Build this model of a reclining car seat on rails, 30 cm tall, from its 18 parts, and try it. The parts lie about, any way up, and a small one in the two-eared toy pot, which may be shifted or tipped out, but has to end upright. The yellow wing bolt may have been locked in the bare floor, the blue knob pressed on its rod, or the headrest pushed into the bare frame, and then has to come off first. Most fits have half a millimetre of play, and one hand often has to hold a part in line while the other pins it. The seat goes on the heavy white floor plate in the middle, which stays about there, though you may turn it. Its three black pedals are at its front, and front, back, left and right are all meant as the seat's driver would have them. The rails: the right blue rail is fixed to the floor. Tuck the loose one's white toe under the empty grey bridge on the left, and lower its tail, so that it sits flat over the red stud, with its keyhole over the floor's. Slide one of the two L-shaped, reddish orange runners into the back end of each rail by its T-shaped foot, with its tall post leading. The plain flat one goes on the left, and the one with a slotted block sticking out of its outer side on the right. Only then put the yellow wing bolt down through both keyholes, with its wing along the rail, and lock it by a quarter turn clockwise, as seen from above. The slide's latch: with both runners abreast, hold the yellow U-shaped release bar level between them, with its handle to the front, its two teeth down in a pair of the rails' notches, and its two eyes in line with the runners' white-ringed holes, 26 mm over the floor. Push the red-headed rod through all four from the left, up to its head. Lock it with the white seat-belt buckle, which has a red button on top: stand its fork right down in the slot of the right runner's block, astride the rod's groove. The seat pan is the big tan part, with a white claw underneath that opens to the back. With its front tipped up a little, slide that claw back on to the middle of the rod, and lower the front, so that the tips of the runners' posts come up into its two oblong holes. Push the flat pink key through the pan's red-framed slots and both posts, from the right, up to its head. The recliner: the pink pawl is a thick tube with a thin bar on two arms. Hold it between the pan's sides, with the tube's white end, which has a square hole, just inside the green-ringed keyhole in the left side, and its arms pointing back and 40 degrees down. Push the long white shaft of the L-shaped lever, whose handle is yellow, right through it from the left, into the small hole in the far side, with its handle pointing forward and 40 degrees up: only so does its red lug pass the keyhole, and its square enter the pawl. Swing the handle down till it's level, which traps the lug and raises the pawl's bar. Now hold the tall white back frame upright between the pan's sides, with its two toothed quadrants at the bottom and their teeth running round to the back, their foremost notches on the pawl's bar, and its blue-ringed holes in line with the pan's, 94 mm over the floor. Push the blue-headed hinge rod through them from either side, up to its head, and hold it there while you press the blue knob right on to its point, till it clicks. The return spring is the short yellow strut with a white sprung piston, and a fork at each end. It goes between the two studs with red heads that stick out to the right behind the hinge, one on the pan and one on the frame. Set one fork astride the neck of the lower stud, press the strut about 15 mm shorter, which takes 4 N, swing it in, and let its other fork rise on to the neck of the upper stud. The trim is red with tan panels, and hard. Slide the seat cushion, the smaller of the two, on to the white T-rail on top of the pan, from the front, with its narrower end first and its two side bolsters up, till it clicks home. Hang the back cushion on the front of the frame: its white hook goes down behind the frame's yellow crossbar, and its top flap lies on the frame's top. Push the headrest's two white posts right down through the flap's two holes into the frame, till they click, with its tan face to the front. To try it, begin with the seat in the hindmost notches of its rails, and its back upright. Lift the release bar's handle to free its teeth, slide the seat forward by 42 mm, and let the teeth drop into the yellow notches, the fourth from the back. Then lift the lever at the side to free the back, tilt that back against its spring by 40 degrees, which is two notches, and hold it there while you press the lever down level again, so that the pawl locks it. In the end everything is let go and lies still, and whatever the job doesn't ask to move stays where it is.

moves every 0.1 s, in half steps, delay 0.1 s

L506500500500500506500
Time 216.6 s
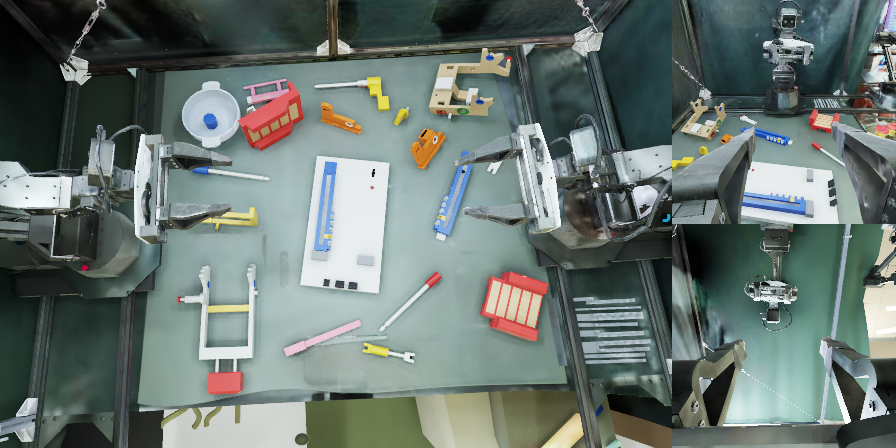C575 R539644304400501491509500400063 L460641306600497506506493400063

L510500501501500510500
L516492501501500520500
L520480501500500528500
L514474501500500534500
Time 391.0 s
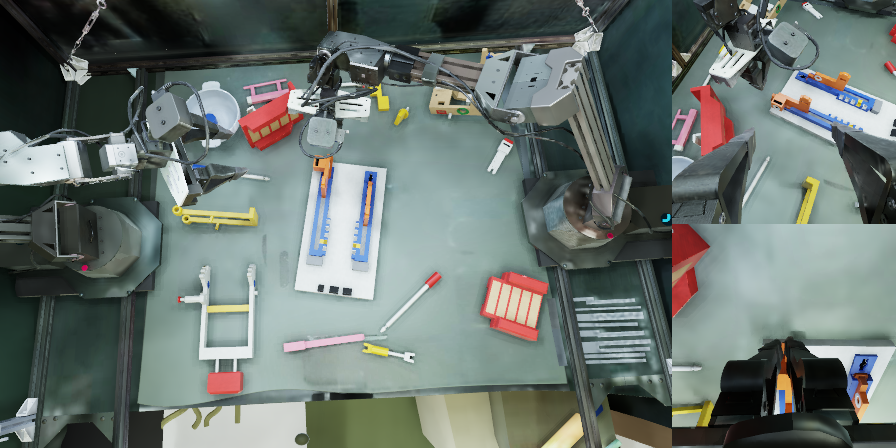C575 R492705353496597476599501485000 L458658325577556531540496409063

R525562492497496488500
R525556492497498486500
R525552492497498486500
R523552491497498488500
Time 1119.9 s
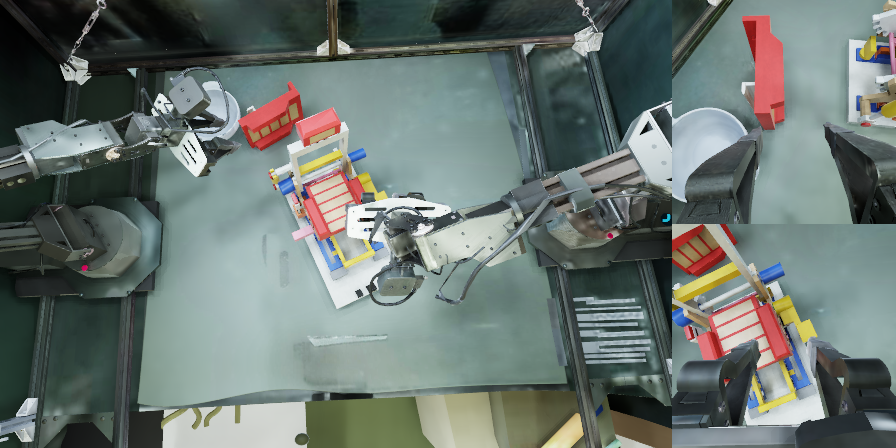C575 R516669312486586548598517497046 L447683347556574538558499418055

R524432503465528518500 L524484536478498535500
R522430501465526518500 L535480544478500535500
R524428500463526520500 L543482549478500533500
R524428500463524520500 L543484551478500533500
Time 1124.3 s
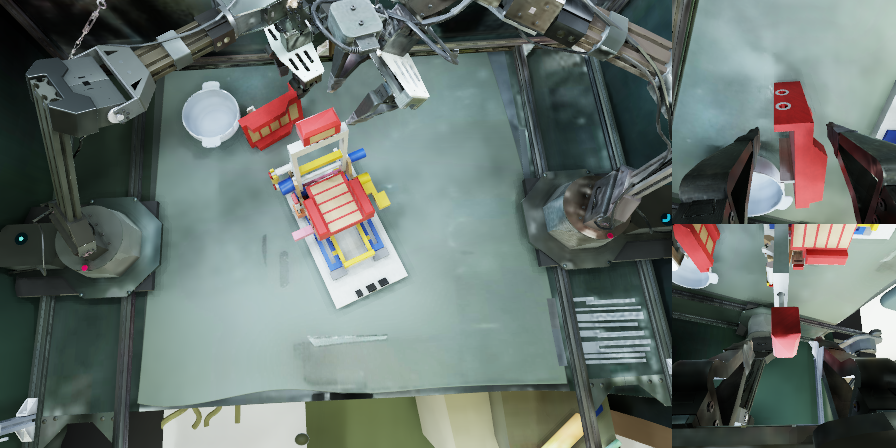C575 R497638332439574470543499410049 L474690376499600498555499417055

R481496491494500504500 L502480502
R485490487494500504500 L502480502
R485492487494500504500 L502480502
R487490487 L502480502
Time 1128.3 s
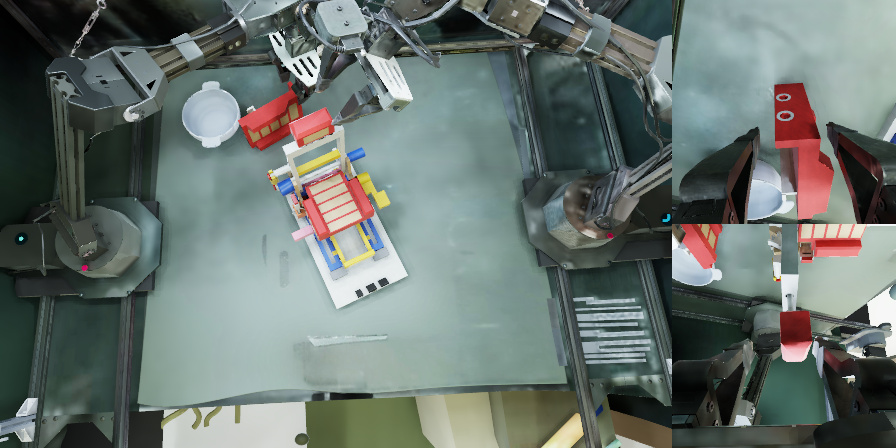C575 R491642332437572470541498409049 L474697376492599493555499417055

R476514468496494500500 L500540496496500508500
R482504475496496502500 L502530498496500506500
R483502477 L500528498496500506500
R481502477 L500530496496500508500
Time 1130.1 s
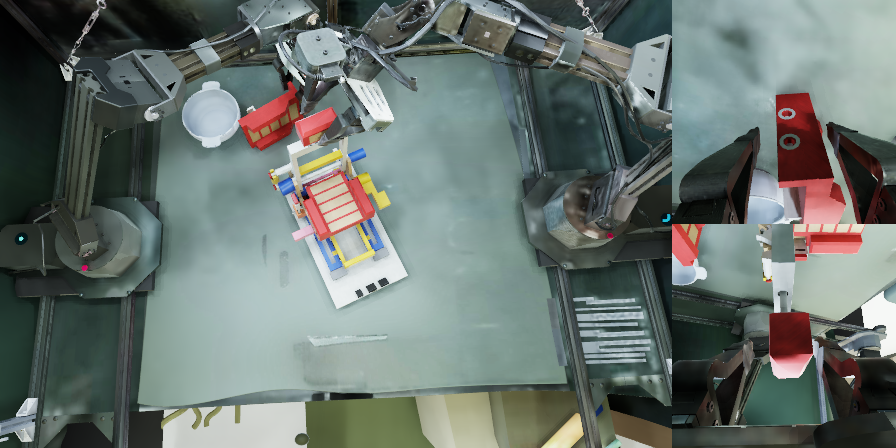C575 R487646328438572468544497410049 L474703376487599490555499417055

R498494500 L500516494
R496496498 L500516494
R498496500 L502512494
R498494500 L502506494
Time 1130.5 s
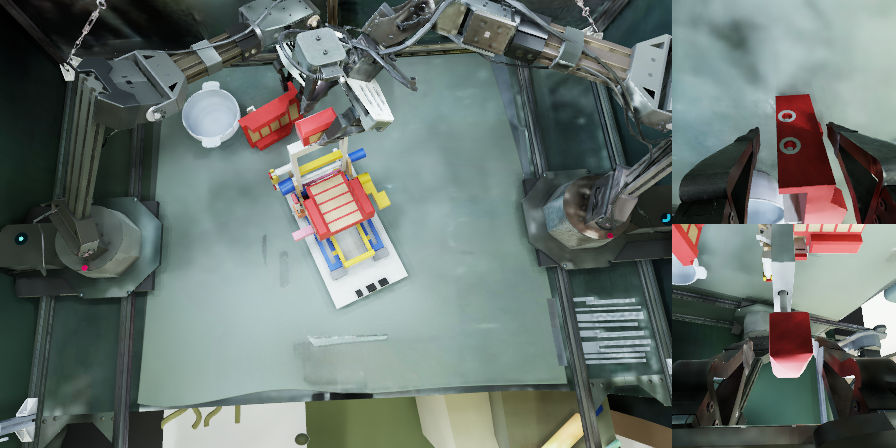C575 R487646328438571468544497410049 L474705376486598490555499417055

R498494500 L502502496
R496494498 L500502498
R498496500
R498494500
R498494498
R498494500
R498494498
R498494500
R498496500
R498494500
R498494498
R498494498
R498496498
R498494500
R498496500
R498496500
R498494498
R498494498
R498496498
R498494500
R498494498
R498496500
R498494500
R500494500
R502492502
R504490502 L502500498
R506488504
R504488502
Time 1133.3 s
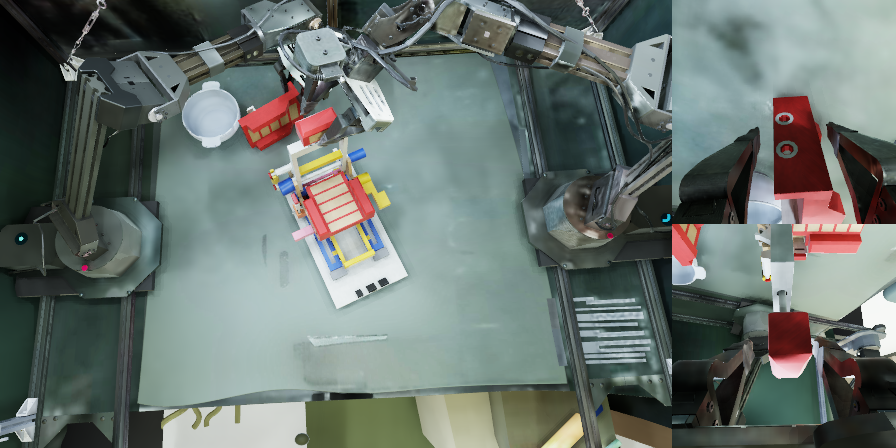C575 R487646328438572467544496410049 L474705376486598490555499417055

R504488504
R502488506
R502488506
R502488506
R502488506
R502488504
R502488502
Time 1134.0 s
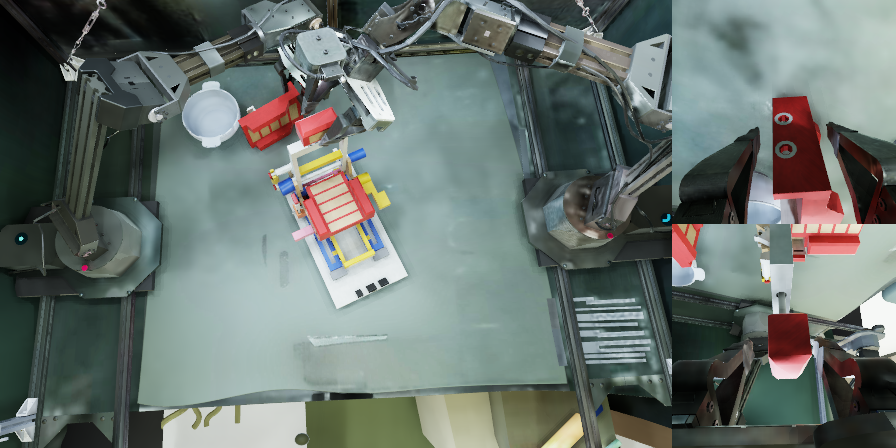C575 R487646328439572467544496410049 L474705376486598490555499417055

R502488502
R502488502
R500490502
R500492500
R500494502
R500494502
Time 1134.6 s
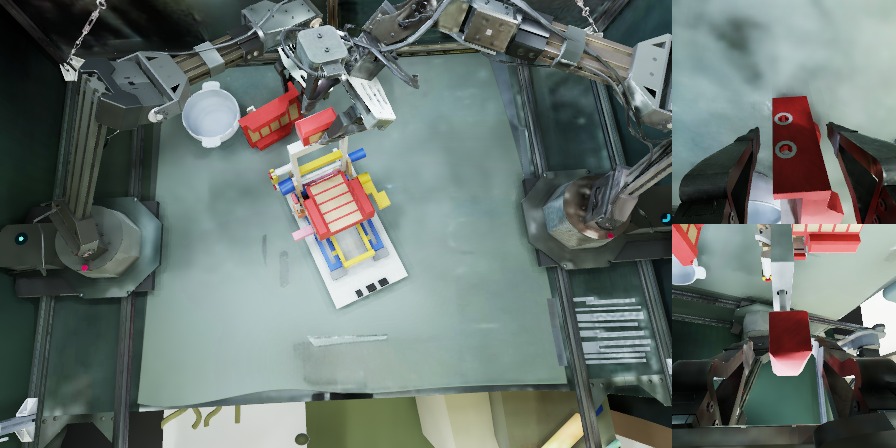C575 R487645328438571467544496410049 L474705376486598490555499417055

R500496500
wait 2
R500498500500500500460 L502500500500500500460
R500496500500500500460 L500500502500500500460
R502498500500500500464 L500500502500500500460
R500500500500500500473 L500500500500500500465
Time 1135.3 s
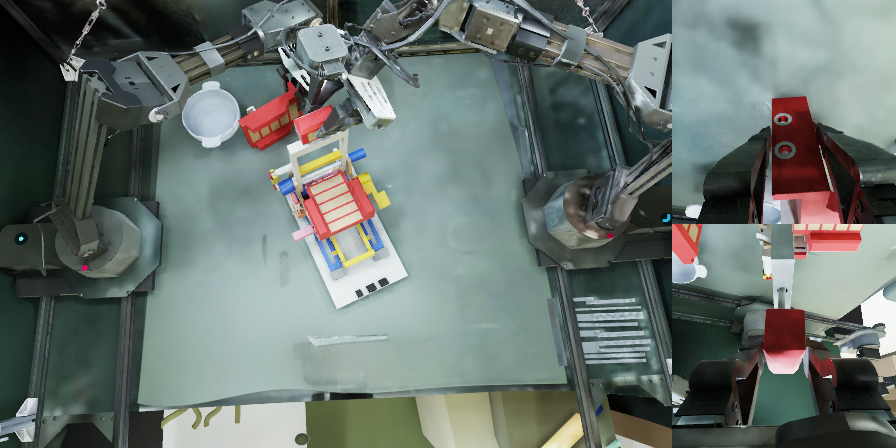C575 R487645328438571467544497410027 L474705376486598490555499417036

R500500500500500500473 L500498502500500500465
R502500500500500500473 L500498500500500500465
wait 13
R500498500
R500496500
R500494500
R500492500
R500490500
R500490500
R500488502
R498490500
R498492500
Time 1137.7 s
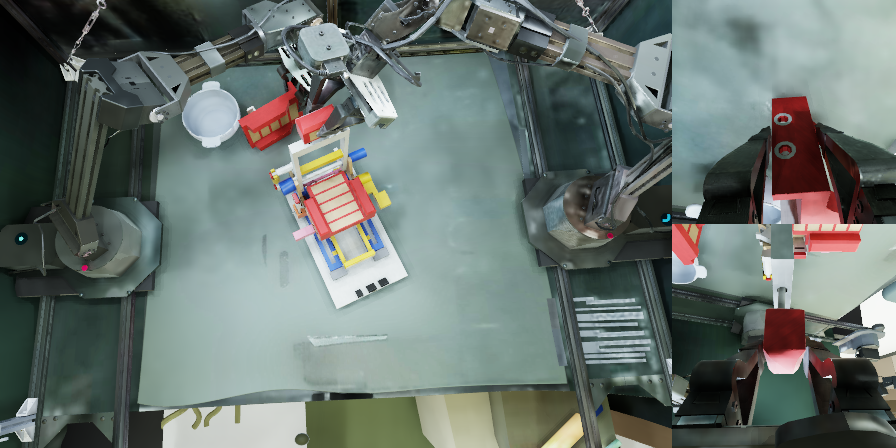C575 R488645328438571467544497410027 L474705376486598489555499417036

R498488500
R498490500
R496490500
R496490500
R498490502
R498492500
R496492500
R498494500
R496490500
R496492500
R496492500
R496492500
R496492500
R496494500
R496492500
R498494500
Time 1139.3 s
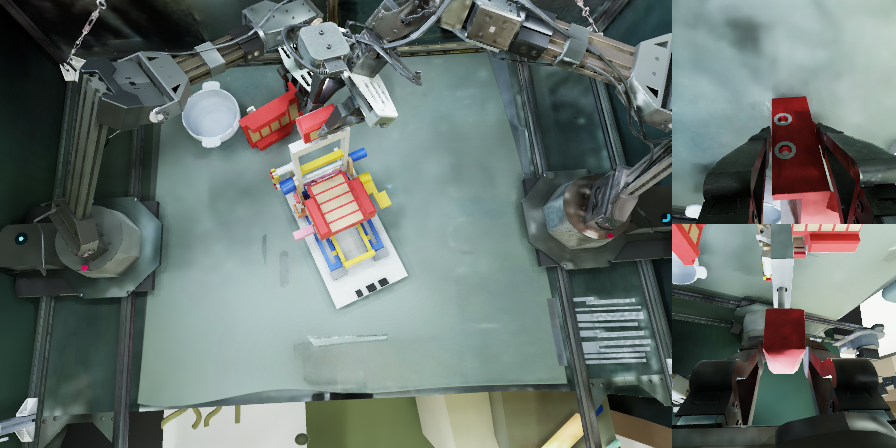C575 R488644328438571467544497410027 L474705376486598489555499417036

R498496500
R498496500
R498496500
hold
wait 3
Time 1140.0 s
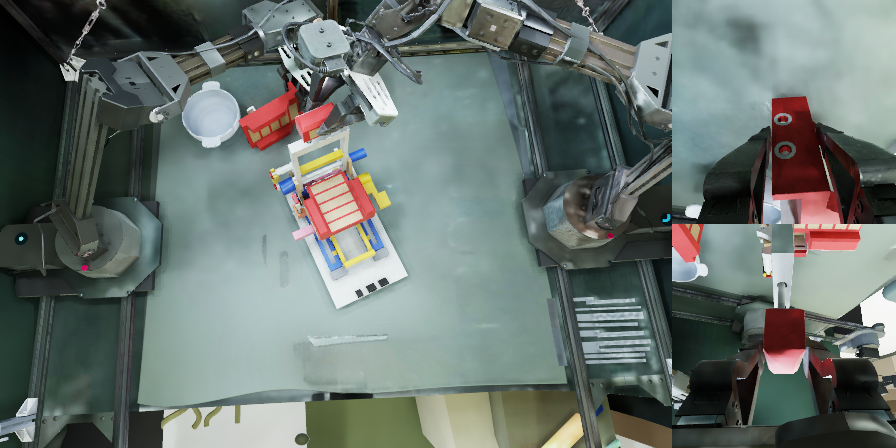C575 R488643328438571467544497410027 L474705376486598489555499417036

hold
R500500500
R500498500
R500496500
R502496500
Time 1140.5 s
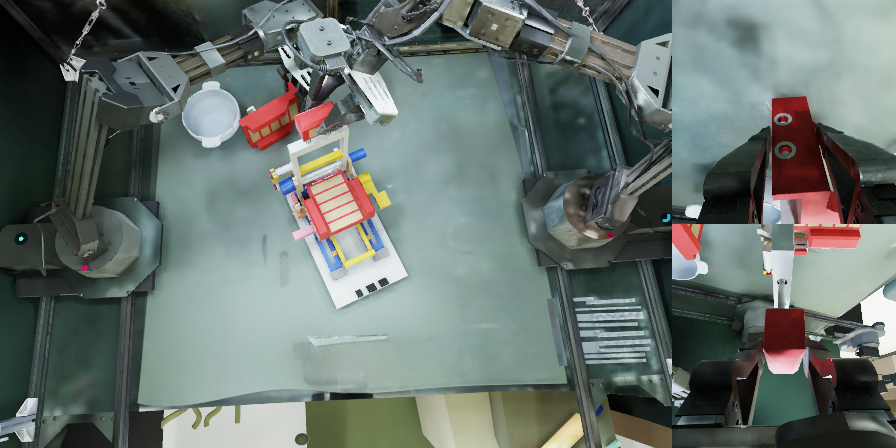C575 R488642328437571467544497410027 L474705376486598489555499417036

hold
hold
R500504500
R500504502
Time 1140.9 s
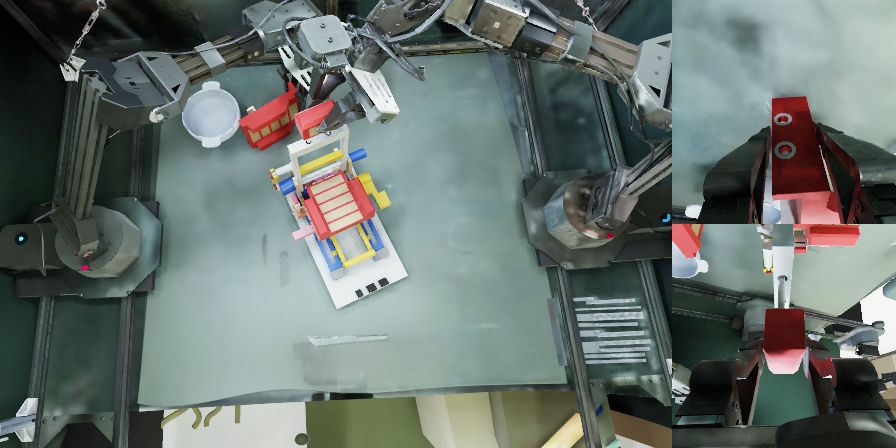C575 R488641328437571467544497410027 L474705376486598489555499417036

R500506500
R500506500
R500506500
R500506500
R500506500
R500506500
R500506500
R500506500
R498506498
R500506498
R500504500
R498502500 L500494502502500496490
R500500500 L500492502504500492490
R500492498 L500480502511500485490
R498486500 L500470502513500477490
R498480500 L502464502518500473490
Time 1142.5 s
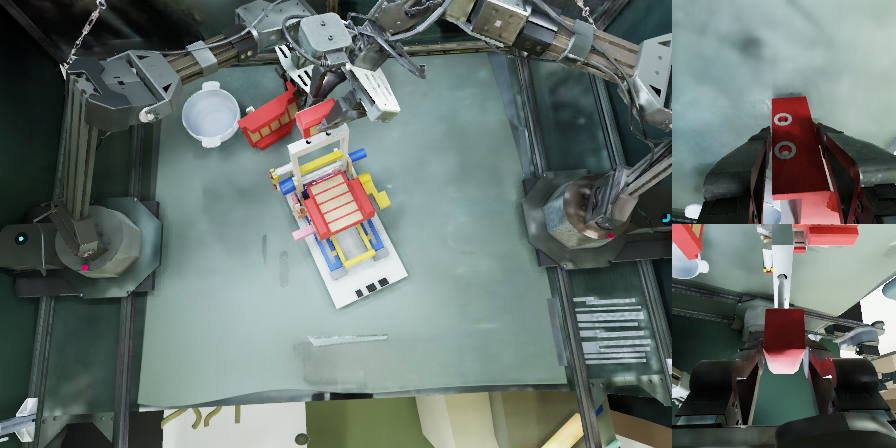C575 R488640328438571467544497410027 L475702375493600495555499417036

R498480500 L500464502518500471490
R500482502 L498464504520500469490
R504484504 L496466506520500469490
R519488513 L496466506520500469490
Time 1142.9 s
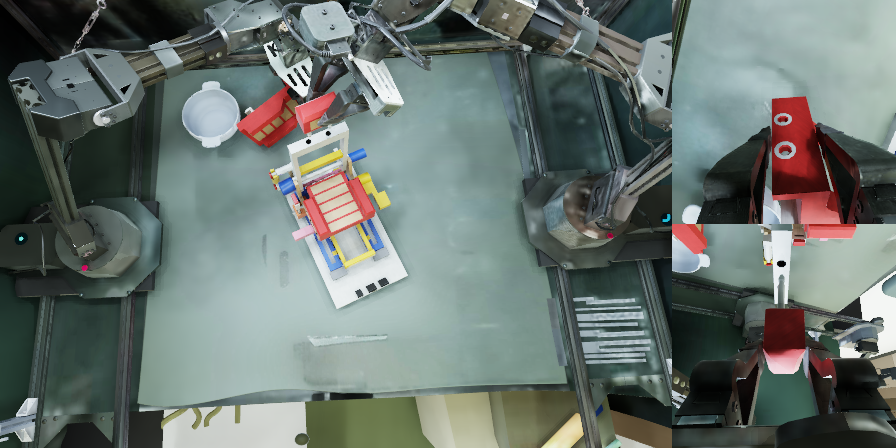C575 R489636328437571467544497410027 L476695375512599507555499416036

R535490522 L494470508520498469490
R552488527 L494474508520500469490
R564492528 L496474508522500469490
R568502528 L495472510522498471490
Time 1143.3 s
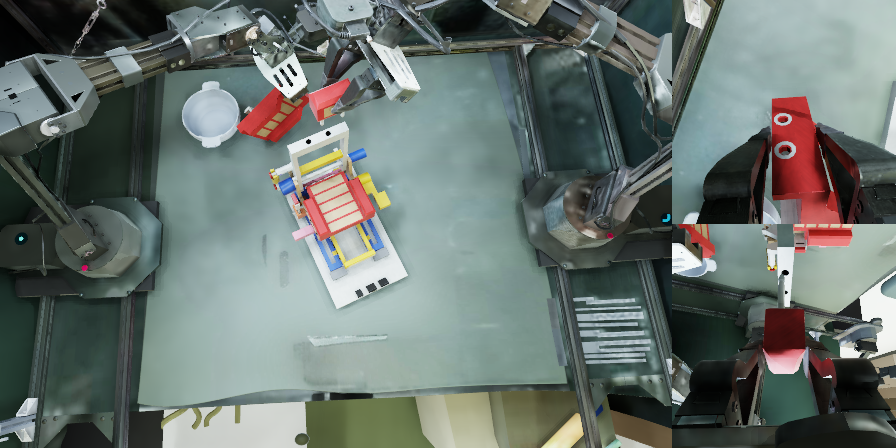C575 R496633333437571468543498410027 L475689375531593519554499416036

R568512528 L495470510520498473490
R568520526 L495458514520496475490
R567528524 L493446520519494479490
R563530526 L491438521519494481490
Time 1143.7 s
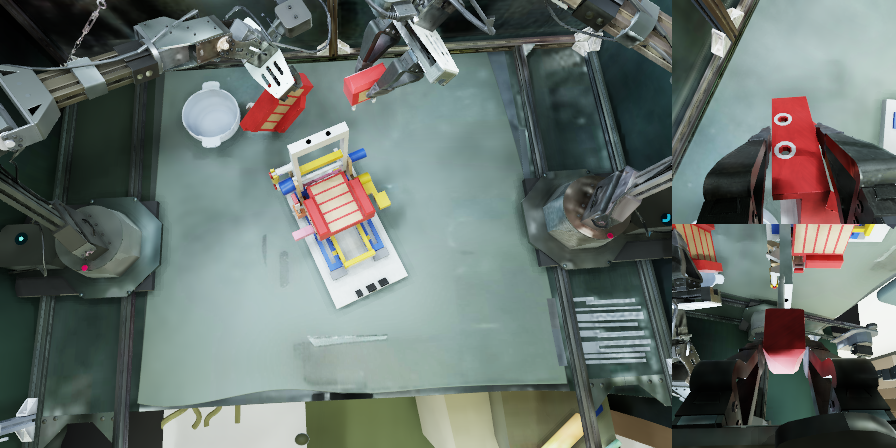C575 R508635339437571468543498410027 L476680376545584531555501417036

R561532524 L491434523519492483490
R547528517 L489432523517490483490
R535522512 L487434521517492483490
R520518503 L489434513517494483490
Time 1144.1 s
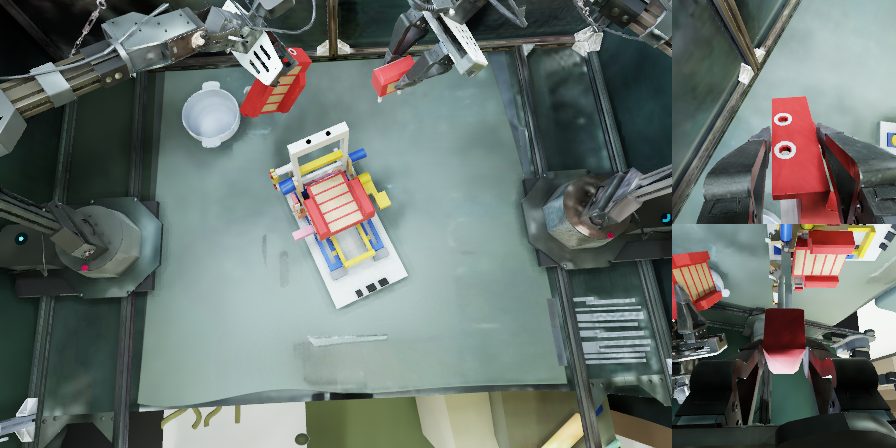C575 R517637343437571469543498410027 L475666378553574542558504419036

R506514498 L494434508517494483490
R502512496 L500438496515498483490
R500512494 L505438488513502483490
R500512496 L509440479511504483490
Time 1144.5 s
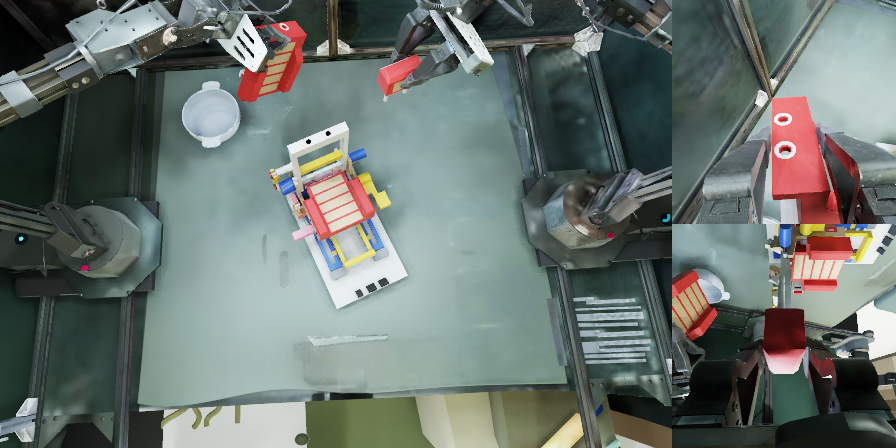C575 R518638344437571469543498410027 L473651378561562550561505421036

R500510496 L510442475511504483490
R500512496 L510442475511504483490
R498512496 L509450477509504485490
R498512498 L507466484507502488490
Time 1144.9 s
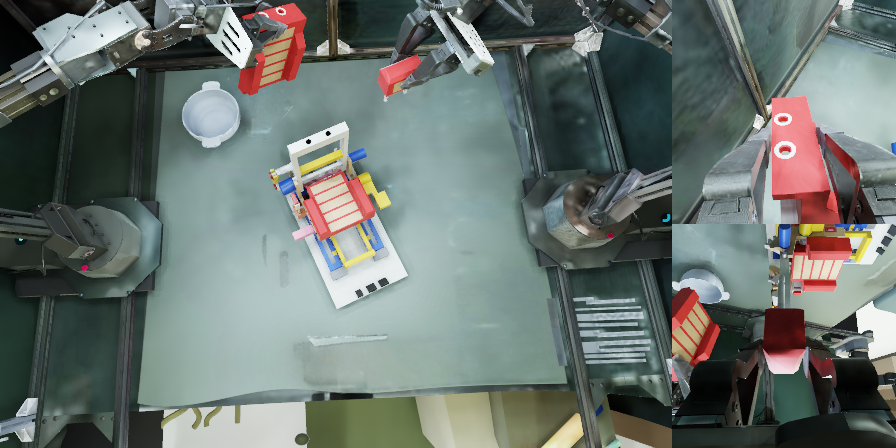C575 R518638344437571469543498410027 L474638373569550553559503420036

R498510496 L507480488504502492490
R500512496 L507486490504502492490
R500512496 L506488492502502494490
R498510496 L506492494502502496490
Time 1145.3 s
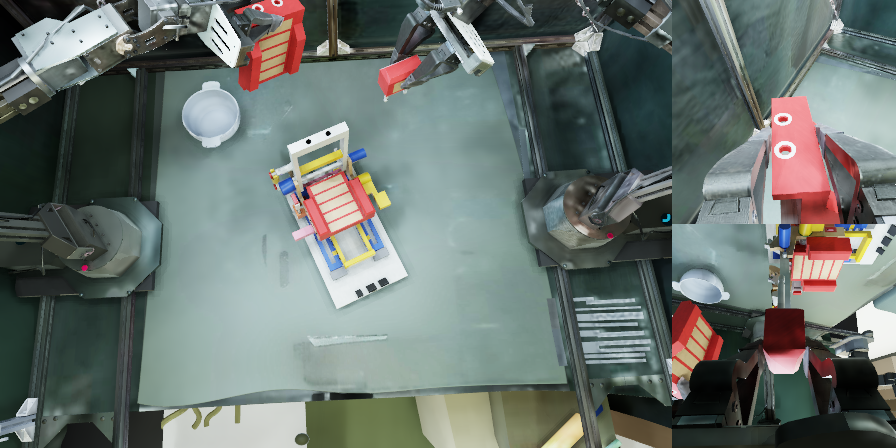C575 R518638344437571469543498410027 L473631370572543554559503419036

R500512496 L508500497500502498490
R500510496 L510504499
R500512496 L508506500500500498490
R500510496 L510502499
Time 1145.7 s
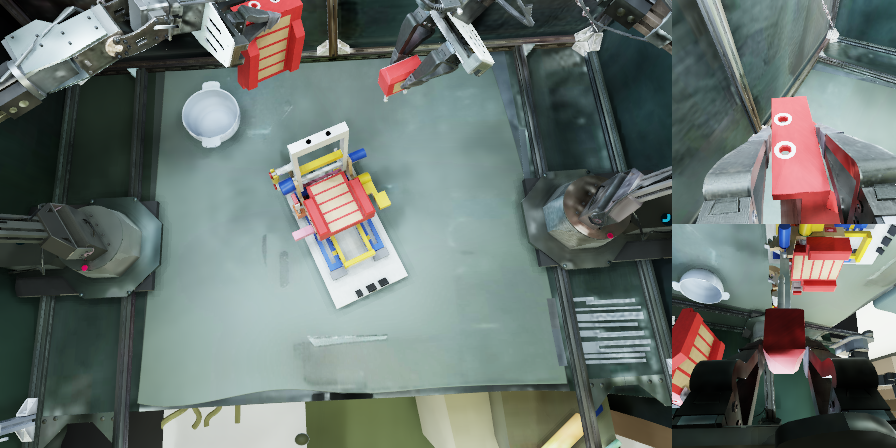C575 R518638344437571469543498410027 L473628369574541554558502419036

R498512496 L508502499502502498490
R498510496 L508504499
R498512496 L508512502
R500512498 L510516505
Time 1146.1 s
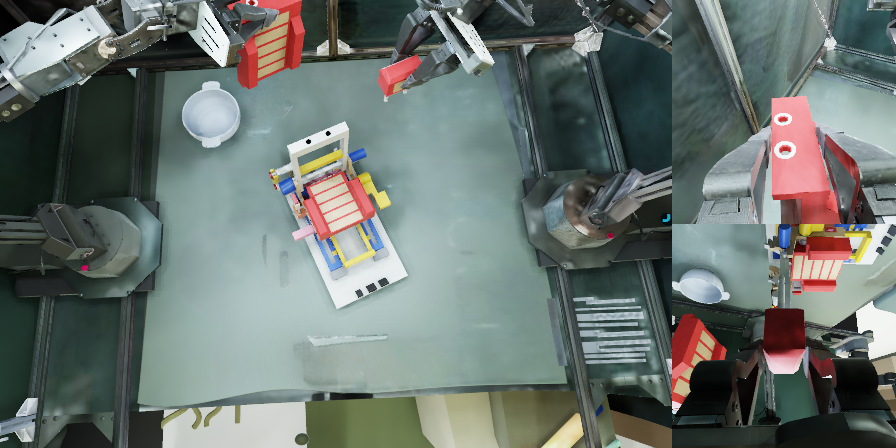C575 R518638344437571469543498410027 L473626368575538554558501419036

R500510496 L512520507
R498510496 L512520507
R498512496 L512520507
R498510498 L512520507
R500512498 L512520507
R498510496 L510520507
R500512496 L512520507
R498512498 L512520507
R500512498 L512520507
R500512498 L512520507
R498510496 L512520507
R498512496 L510520507
R498510496 L512522507
R500512498 L512520507
R500510496 L514508497500502500490
R500512496 L517498489502504496490
R498510496 L520476471505508490490
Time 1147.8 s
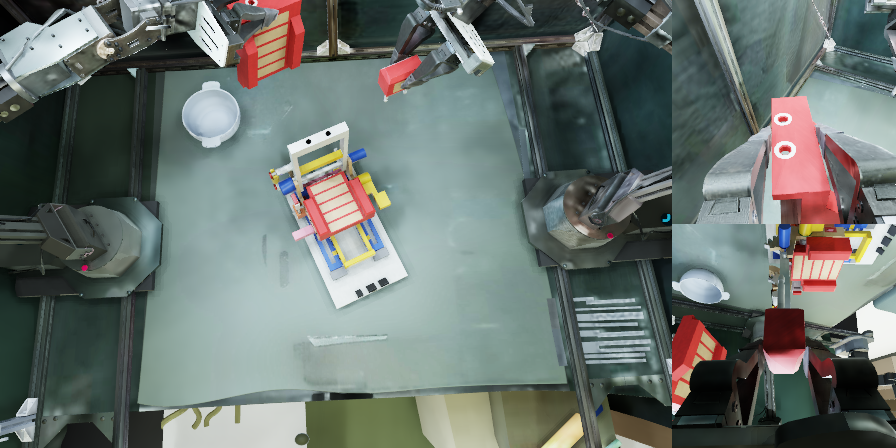C575 R518638344437571469543498410027 L473624366576536554557501418036

R500512496 L521460457505512486490
R500512496 L525458445505512486490
R500512496 L528460442505512486490
R500512498 L538478436504512492490
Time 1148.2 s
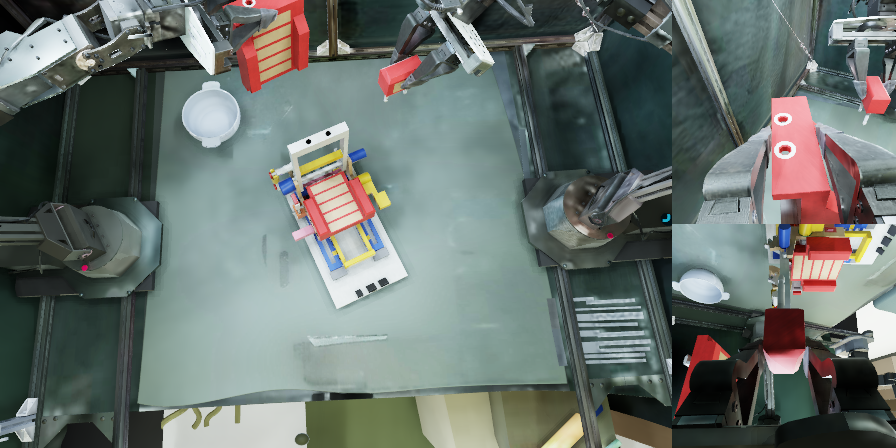C575 R518638344437571469543498410027 L475614356583526549552498414036

R500512496 L544490437504510498490
R498510498 L550496433506508500490
R498508498 L552492435508506499490
R500510498 L541494458508504500490
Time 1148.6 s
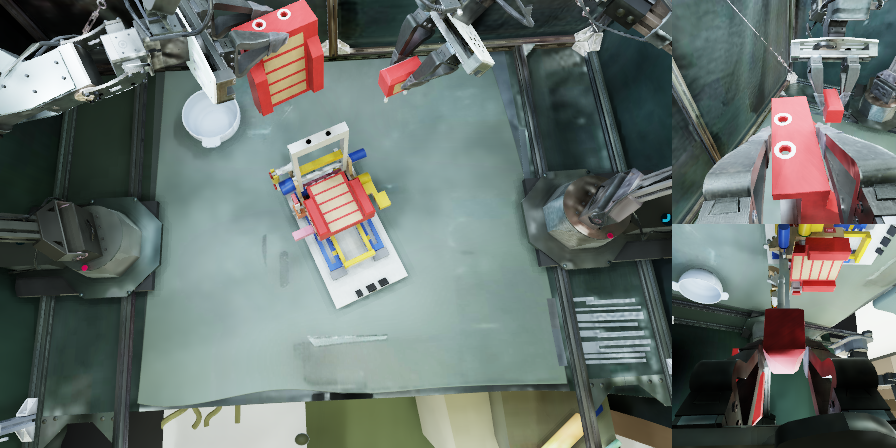C575 R518638343437571468543498410027 L481611343586522546548496412036

R500510498 L541496458510504501490
R498508498 L547504453506504498490
R498506498 L545508459506506500490
R498508500 L549524457506506506490
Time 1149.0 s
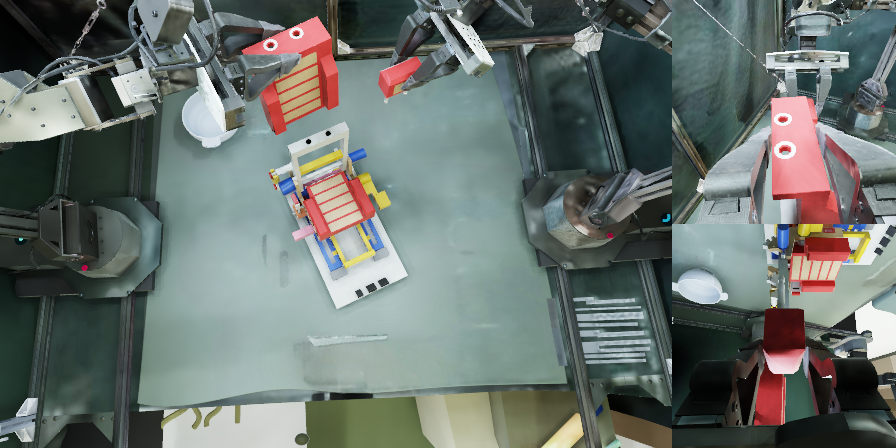C575 R518638343437571468543498410027 L485608334588518543545496411036

R500508498 L551536455504504506490
R498506500 L549538459503504508490
R498506498 L547540451506504506490
R498506498 L547548449506504504490
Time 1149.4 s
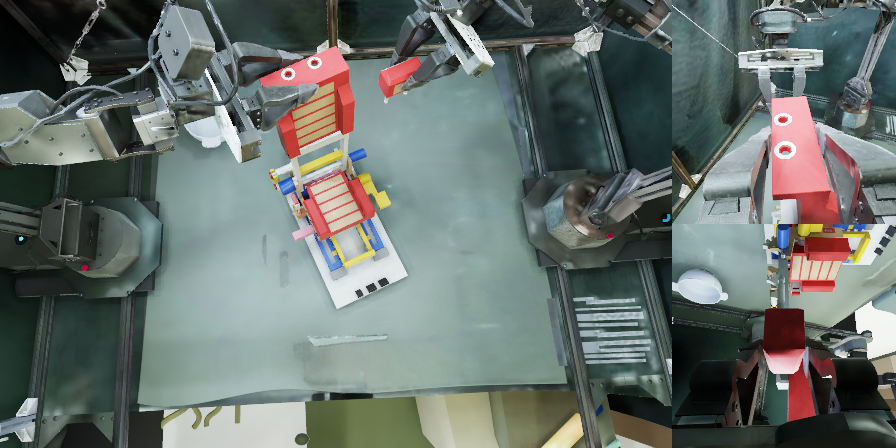C575 R518638343437571468543498410027 L490611327589518543544496410036

R498506500 L543560455508504506490
R498506498 L534572468507504508490
R498508498 L525574490507500508490
R498508500 L520578497505500508490
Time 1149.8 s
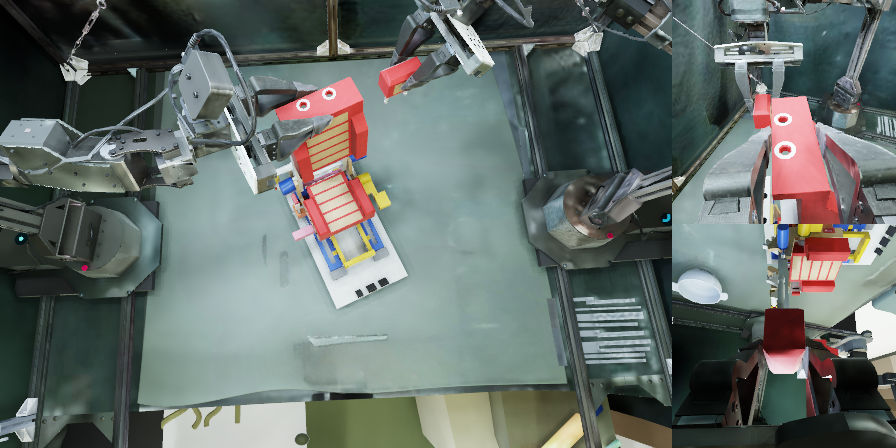C575 R518638343437571468543498410027 L493617321590516541542496410036

R498506500 L518578499505500510490
R498506498 L516580499505502510490
R498506500 L514580501505502510490
R498506500 L514582501505502508490
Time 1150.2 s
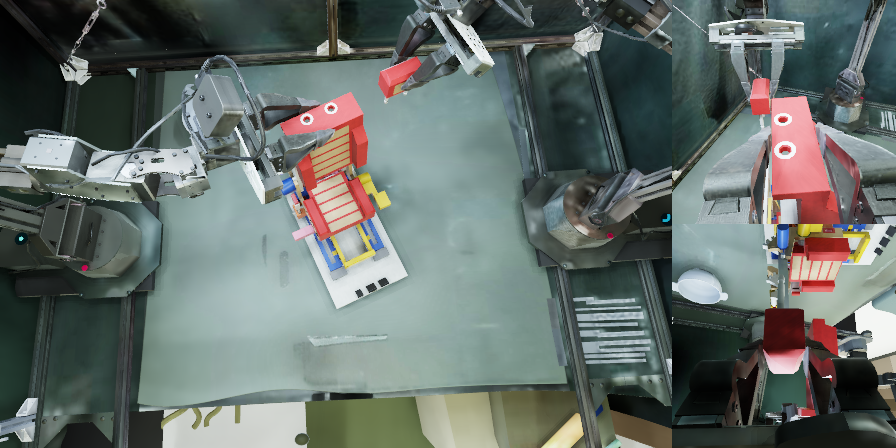C575 R518638343437571468543498410027 L494625321590516541542496409036

R498506498 L514580505505500508490
R498506498 L514576505507500510490
R498506498 L512562507507500510490
R498506500 L512558507505500510490
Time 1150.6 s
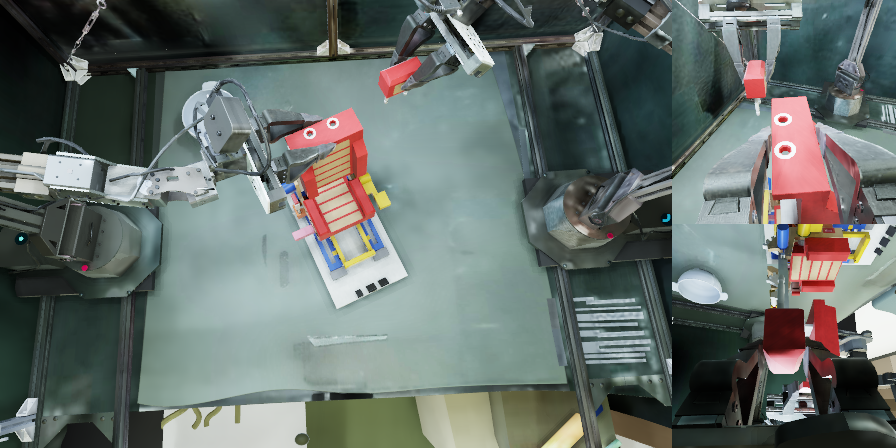C575 R518638343437571468543498410027 L494633320590515540541497409036

R498506500 L510556507503500510490
R498506500 L510554507503498510490
R498506500 L509550509503498508490
R498506500 L509546509503498508490
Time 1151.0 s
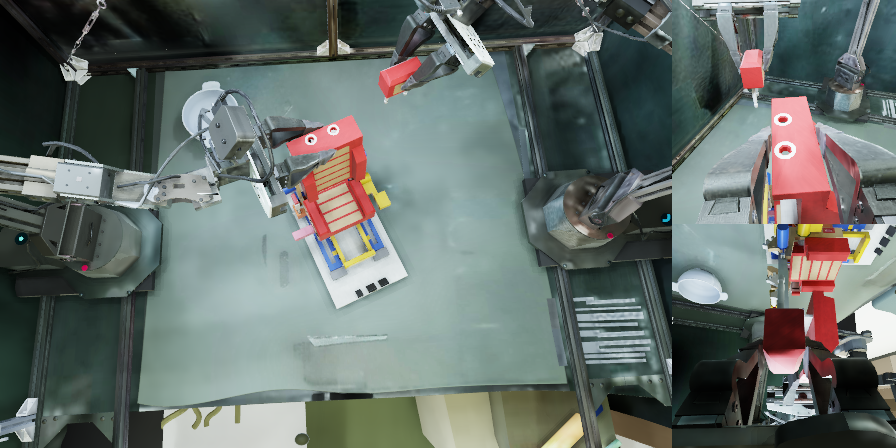C575 R518638343437571468543498410027 L494636320590516540541497409036

R498506500 L509546509503498508490
R498506500 L507548508503498508490
R500506500 L507544510503498508490
L509540509503498508490
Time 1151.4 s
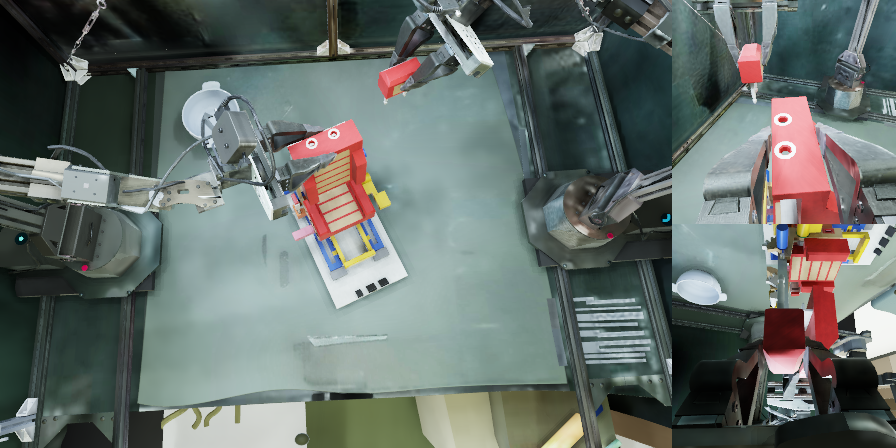C575 R518639343438571467543497410027 L494639320591516539540497409036

L509534511503498508490
L507532510503498508490
L507532508503498508490
L509532509503498508490
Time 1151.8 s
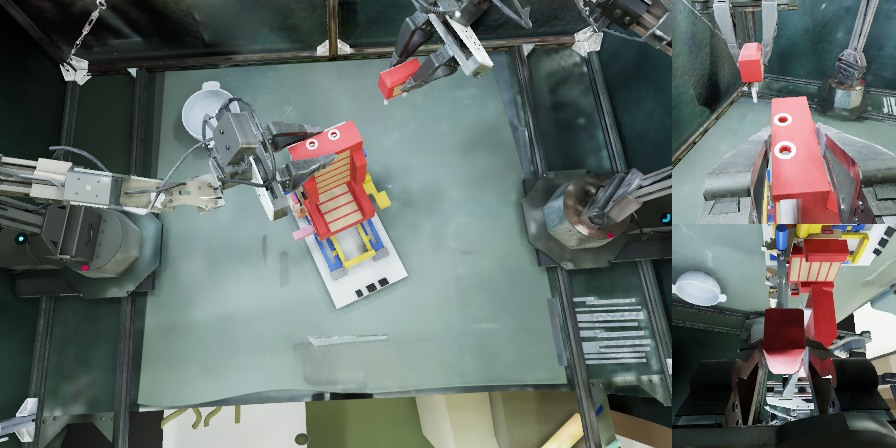C575 R518639343438571467544497410027 L494639320591515540540497409036

L509530509501498508490
L507530508501498508490
L507532508503498508490
L507530508503498508490
L510530507503498508490
L508530506501498508490
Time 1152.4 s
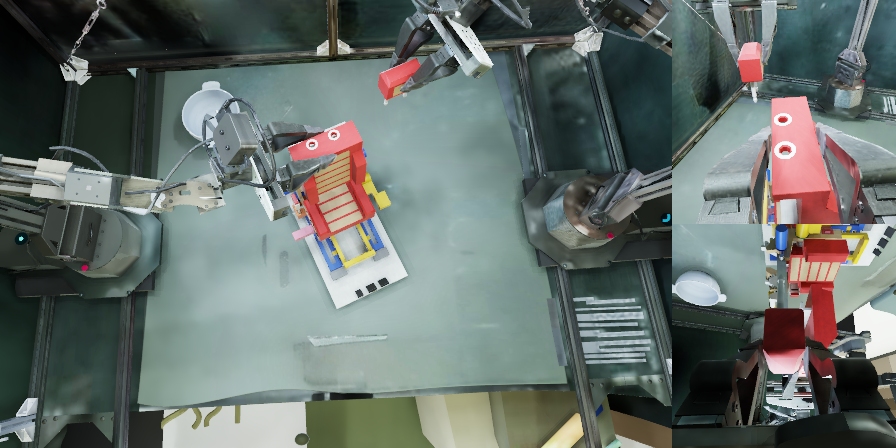C575 R518639343438571467544497410027 L494640320591516540540497409036

L507530508501498508490
L507530508503498508490
L507530508503498508490
L507530508503498508490
L507530508503498508490
L507528508503498508490
L509528509503498508490
L507530508503498508490
L507530508503498508490
L507528508503498508490
L509532513503498510490
L509534515503496510490
L509538519505496512490
